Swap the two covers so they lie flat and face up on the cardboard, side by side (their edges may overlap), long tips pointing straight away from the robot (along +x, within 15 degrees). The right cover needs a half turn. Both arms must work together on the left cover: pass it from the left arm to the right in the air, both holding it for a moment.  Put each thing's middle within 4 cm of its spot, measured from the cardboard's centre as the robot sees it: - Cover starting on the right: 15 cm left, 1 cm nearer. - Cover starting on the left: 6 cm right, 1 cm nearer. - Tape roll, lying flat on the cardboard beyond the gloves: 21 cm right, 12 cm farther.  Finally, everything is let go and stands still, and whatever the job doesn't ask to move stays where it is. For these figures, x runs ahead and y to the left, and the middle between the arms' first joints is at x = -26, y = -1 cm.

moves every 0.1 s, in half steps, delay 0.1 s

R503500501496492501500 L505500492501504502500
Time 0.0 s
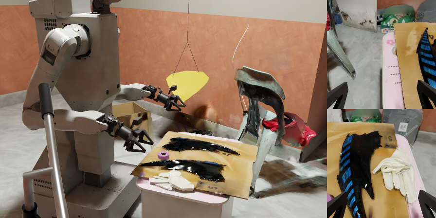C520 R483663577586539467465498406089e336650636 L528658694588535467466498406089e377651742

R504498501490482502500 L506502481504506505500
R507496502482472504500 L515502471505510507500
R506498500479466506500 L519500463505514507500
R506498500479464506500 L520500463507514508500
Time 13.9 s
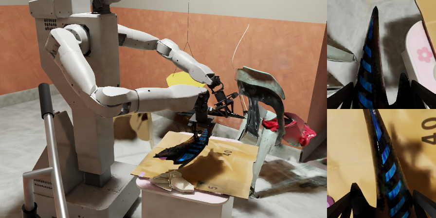C520 R549663611511597522584503447074e443605556 L597668690543583466440499420073e501590782

R527512526510536503490 L495508504
R533498516508542504490 L498504501
R556476501505554502490e573336480
R567474492504566505490e576346493
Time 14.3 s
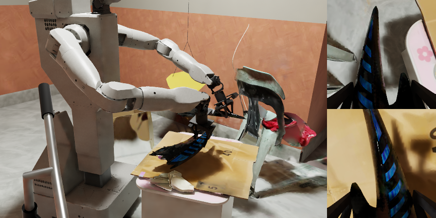C520 R550667618512595528578509438074e448598556 L596669690543584467440499420073e501589782

R564484496503572509490e576362511 Le506486500
R563494503502578512490e576382528 Le506486500
R564494506499580515490e576398540 L503494501
R566498506495584517490e574416552 L503496501
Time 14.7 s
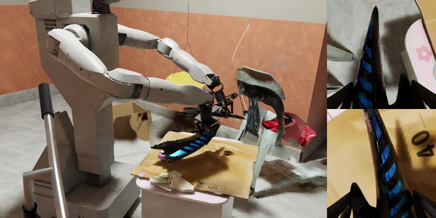C520 R557666621516594529562513423074e455587557 L597668690543584466440498420073e501588782

R570494504492586518490e574432562 L499504503
R569492509488584519490e571452572 L497508503
R562496513484582521490e568474582
R556498520480578522490e563502592
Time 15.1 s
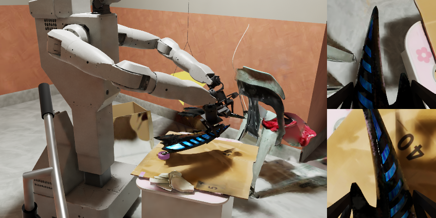C520 R565665621520596521535513407074e462582563 L596669690542584466440499420073e501588782

R549506525480574522490e555526599
R543514531480570520490e548546604
R538522535485568518490e539560607
R528538537488564515490e528574607
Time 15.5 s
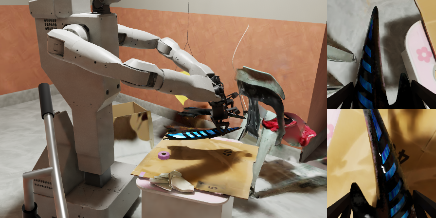C520 R575663622519598505501505400074e469585575 L597669690543584466440499420073e502588782

R517564534494548513490e520578601
R510582533499530509490e511572590
R500588523500512506490
R495576510
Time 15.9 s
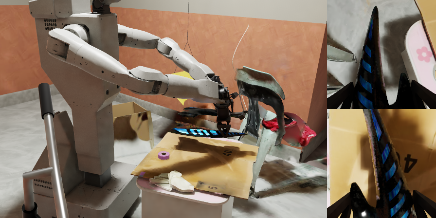C520 R578675629515599499478503402074e472595590 L597669690543584466440499420073e502588782

R499550498
R504532494e497524527
R504530499e497524527
R498536505
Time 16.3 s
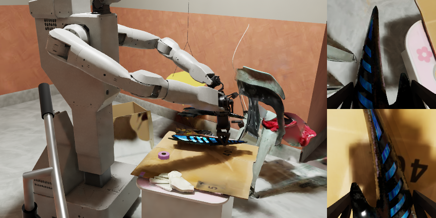C520 R580681626516599497477501403074e472600596 L597669690543584466440499420073e502588782

R491538510
R494528507
R496518501
R499514498
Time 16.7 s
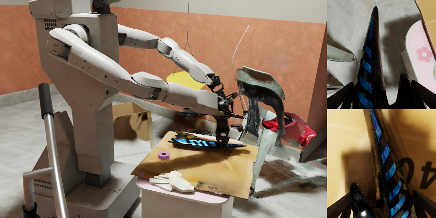C520 R579687629514599499477502403074e472602600 L597669690543584466440499420073e502588782

R501516497
R500518500
R496516501
R497510503
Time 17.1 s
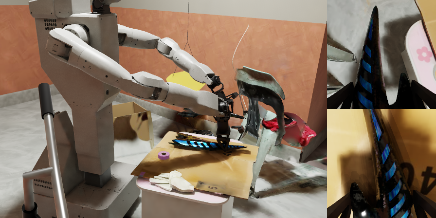C520 R580689628514599499477502403074e473602602 L597669690543584466440499420073e502588782

R496506499
R495506498
R495506498
R497506497
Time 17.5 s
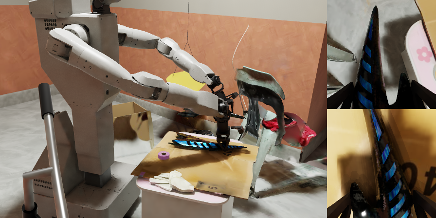C520 R580690629514599499477502403074e473602602 L597669690543584466440499420073e502588782

R499504496
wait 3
R500500500500500500517
R500500500500500500517
R500500500500500500515
hold
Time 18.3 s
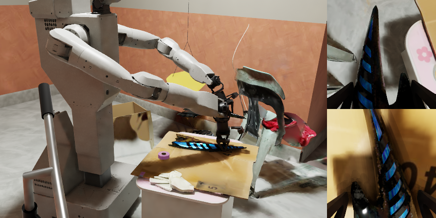C520 R579690629514599498477502403089e473602602 L597669690543584466440499420073e502588782

hold
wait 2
R500484500
R500468500
R496448501
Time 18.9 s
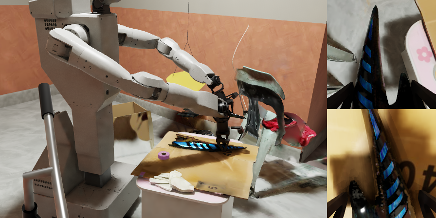C520 R579688629513599498478501403089e472602600 L597669690543584466440499420073e502588782

R498430494
R480438486500500494500
R463452480500498487500
R442476474500496487500
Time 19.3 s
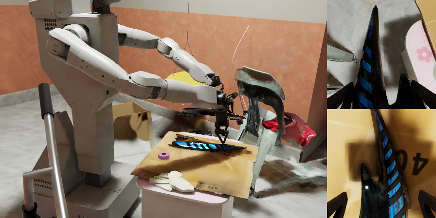C520 R576675629518598498479502402089e469600588 L597669690543584466440499420073e502588782

R428498467498496488500
R424508468498496488500
R426510472498496488500
R430506477498494488500
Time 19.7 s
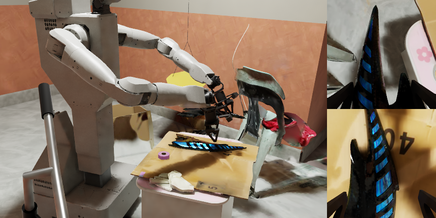C520 R563675625526596498482503402089e458601570 L597669690543584466440499420073e502588782

R430502479500494487500e445490426
R431502480499496485500e447488430
R433500473497496486500
R439492473497496486500
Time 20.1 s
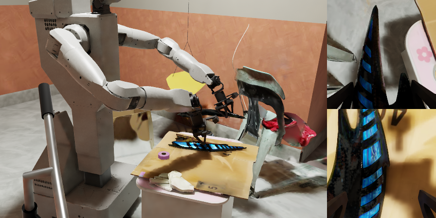C520 R549676622535594498487502401089e447601557 L597669690543584466440499420073e502588782

R434496477499496485500
R431500480500496487500
R425508481498494490500
R426506478498494488500
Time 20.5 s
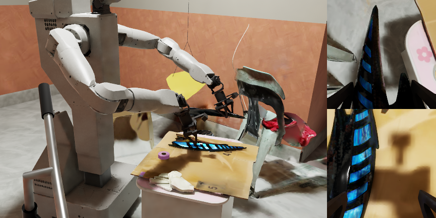C520 R535674618546589498492502400089e434600546 L597669690543584466440499420073e502588782

R430500479499496485500
R430500479500496487500
R429502479500496487500e420514467
R429504481500496487500e415520471
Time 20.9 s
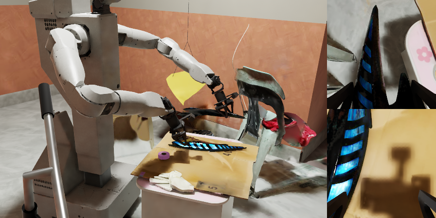C520 R524673614554584499495501400089e423600539 L597669690543584466440499420073e502588782

R424510483500496489500
R421514482498496490500
R427508482500496487500
R438506482500496487500e417510483
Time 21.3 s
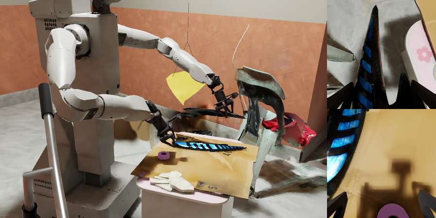C520 R511675611562579500499501400089e408602534 L597669690543584466440499420073e502588782

R445506484499496492500e424516489
R448512487500498494500e433514492
R461514497
R473508495501500497500
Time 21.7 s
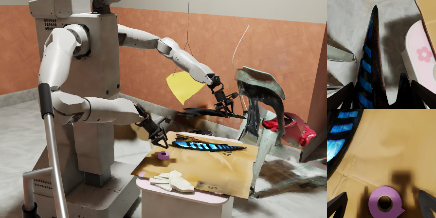C520 R501677609565576501501500400089e396603532 L597669690543584466440499420073e502588782

R481500494500498494500
R482498498500498494500
R481502494e470506500
R480506497499498498500e468510501
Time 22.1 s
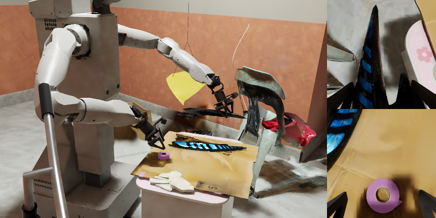C520 R499676608568573501502500400089e393603531 L597669690543584466440499420073e502588782

R478506499
R476510498502498499500
R486502497
R492500496
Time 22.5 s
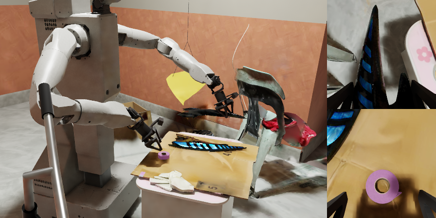C520 R496677607569573502503500400089e389604531 L597669690543584466440499420073e502588782

R496498499
hold
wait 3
R505512502
R512524504
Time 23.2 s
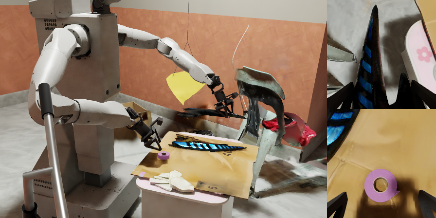C520 R496677607569572502503500400089e389604531 L597669690543584466440499420073e502588782

R519540506
R524550508
R522546507e512536521
R519538506e508532521
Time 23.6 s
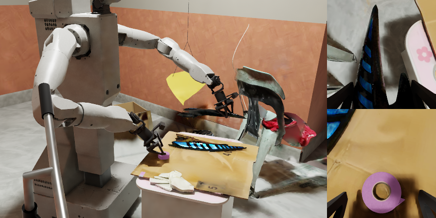C520 R500685608569572503503500400089e391607533 L597669690543584466440499420073e502588782

R510530505
R508526504
R510514503
R509510501
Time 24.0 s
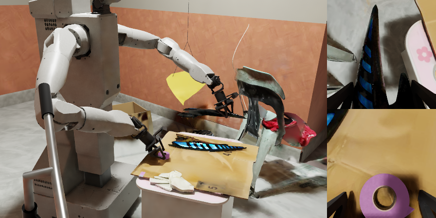C520 R501690608569573502503500400089e392611536 L597669690543584466440499420073e502588782

R506506500499500498460
R504502501499500498460
R503500501500500500460
R503500501500500500460
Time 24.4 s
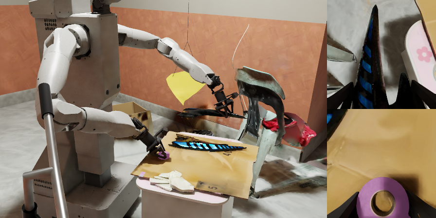C520 R502690608569572502503500400057e392612536 L597669690543584466440499420073e502588782

R503500501500500500460
R503500501500500500460
R502488499
R502476499
R501458497
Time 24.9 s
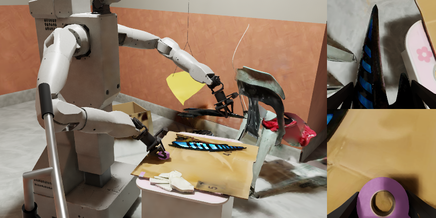C520 R501690609569572502504500400057e392611536 L597669690543584466440499420073e502588782

R503440497
R506454493e487494494
R506478493e489502500
R496502499
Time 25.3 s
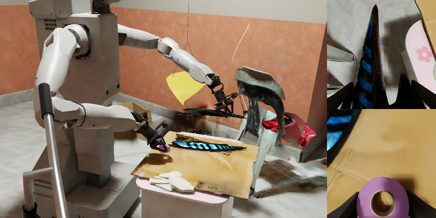C520 R504679608571571502503500400057e391609534 L597669690543584466440499420073e502588782

R486512503
R494504500
hold
hold
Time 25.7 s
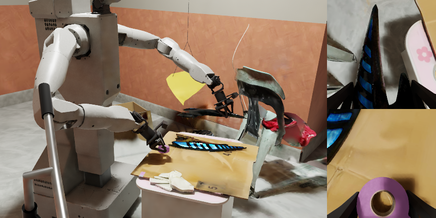C520 R502682609569572503504500400057e391610535 L597669690543584466440499420073e502588782

hold
R511488490
R520478480500504500490
R534466464
R542458453499506498490
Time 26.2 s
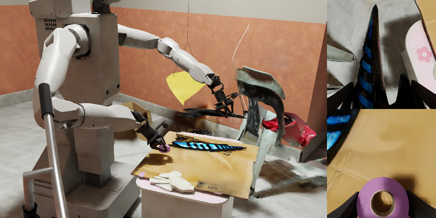C520 R504679607569573502503501400057e391609534 L597669690543584466440499420073e502588782

R548468444499506498490
R551478441497506499490
R549490442498506501490e507502502
R550494444500506500490e506506504
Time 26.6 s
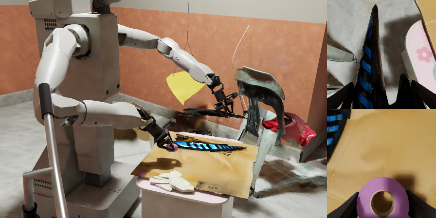C520 R514674595569572499499500400057e393606533 L597669690543584466440499420073e502588782

R547500447502508499490
R539512454
R547504453500504500490
R554496444499506498490
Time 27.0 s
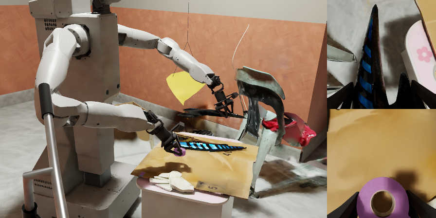C520 R524675583569572496494500400057e396606533 L597669690543584466440499420073e502588782

R556490443499506498490
R553494447500506500490
R552498449500506500490e521512511
R552496449500506500490e522514513
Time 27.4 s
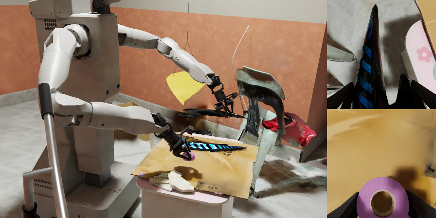C520 R533674573569573493491500400057e400606534 L597669690543584466440499420073e502588782

R551498452499506498490
R544508452500504500490
R547504449500504500490
R551498447500506500490
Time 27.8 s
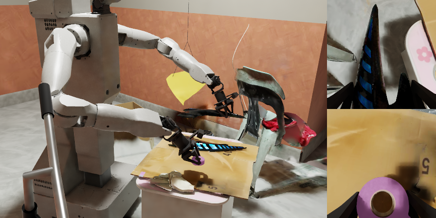C520 R543675562568573491486500401057e406608537 L597669690543584466440499420073e502588782

R557496445499506498490
R556502450499506498490
R549520454e535518526
R540530464e531522527
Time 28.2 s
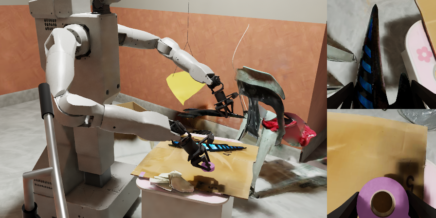C520 R554676551569572488483500401057e412609539 L597669690543584466440499420073e502588782

R525526480
R510536492
R508536493
R511532494
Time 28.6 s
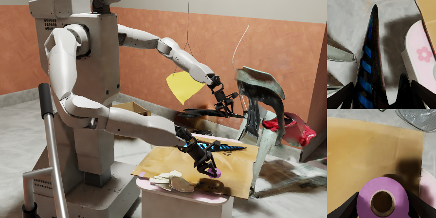C520 R556681548568572488483500401057e415611542 L597669690543584466440499420073e502588782

R508526497
R506522498
R504514499
R504512499
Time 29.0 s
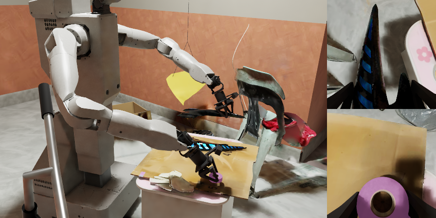C520 R557685547568572488483500401057e417612544 L597669690543584466440499420073e502588782

R504514499
R504516499
R503516501
R503514501
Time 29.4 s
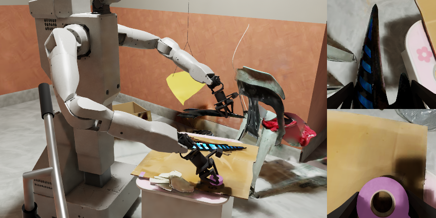C520 R558687547568572488483500401057e418613545 L597669690543584466440499420073e502588782

R503508501
R501504502
hold
hold
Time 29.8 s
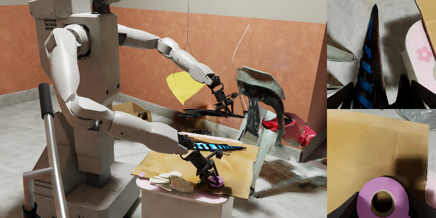C520 R558688546568572488483500401057e419613545 L597669690543584466440499420073e502588782

R501502502500502500534
R501502502500502500534
R499502503500500500530
R499502503500500500510
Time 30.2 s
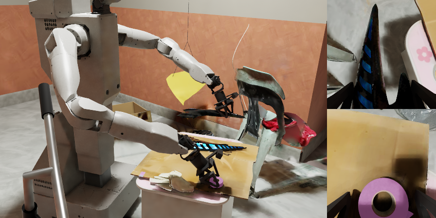C520 R558688547568572488483500402088e419614545 L597669690543584466440499420073e502588782

hold
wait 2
R494484502 L495498485499498503490
R487468505 L491498469
R476450509 L485496446502500506490
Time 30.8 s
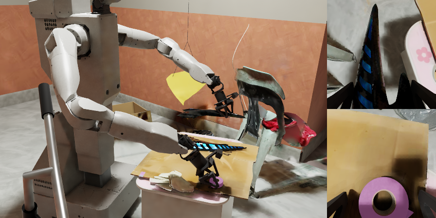C520 R557687548568572488483500402089e417613544 L597668689543584467441498419073e502588781

R467440503 L476498428503502508490
R454446508485492495500 L474494418501502508490
R444458516471486491500 L477490419500502506490
R434476524467482491500 L480490427500502506490
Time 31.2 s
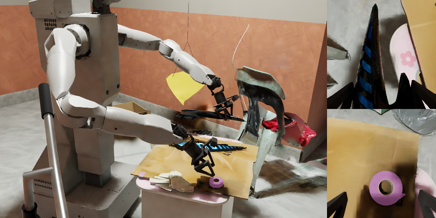C520 R550674550572567483486490401089e409609538 L592668676538587469442497419073e505590774

R429488528468482493500e435494479 L480492428500500506490
R430488530467484491476e436498483 L480494428500500506490
R429492528469484490476 L481492426500500506490e524496449
R431494532469484490487 L480494427503500508490e526492448
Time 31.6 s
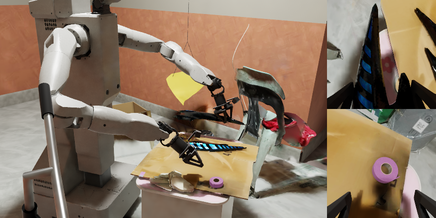C520 R537672557579557478497468405063e397607534 L588668663534589469443494418073e509592765

R433488527467484491500 L485486424502502506490
R433486527467484491500 L485486423499502504490
R434486528469484490500 L481492426500500506490
R433488527469484490500 L478500429
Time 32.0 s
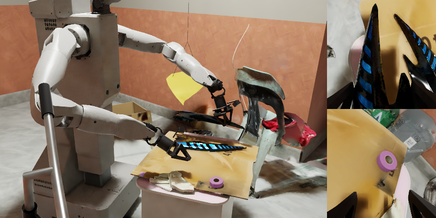C520 R525669562586545475504446416064e388604531 L585667650531591471443493418073e512592756

R434490528467484491500e449492493 L478500429e518494444
R434490528467484491500e449494495 L478500427e516490445
R430494530469484490500 L484492427
R428496530468484493500 L485492424
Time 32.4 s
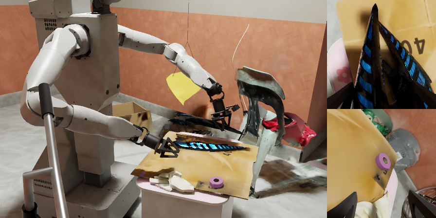C520 R512666569592532477508427432064e379602530 L581668638529591472443493418073e515592746

R433490527467484491500 L481496426
R436488528467484491500 L478502427
R436488530467486491500e454494502 L478504427
R441490536467486491500e455502506 L478506427
